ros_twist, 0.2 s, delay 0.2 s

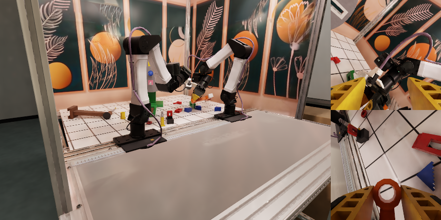R 162 -160 90, -13 70 -70, 76 -39 -52, 34. L 177 -81 244, 60 -79 14, -58 -31 75, 57. Camera -667 608 328, 80 -54 -26, -55 -83 0

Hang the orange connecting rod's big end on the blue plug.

right_twist: {linear: {x: 0.089, y: 0.011, z: 0.058}, angular: {x: -0.11, y: 0.43, z: -0.51}}
right_gripper: {position: 0.023}
left_twist: {linear: {x: 0.002, y: 0.000, z: 0.004}, angular: {x: 0.00, y: 0.00, z: 0.00}}
left_gripper: {position: 0.058}
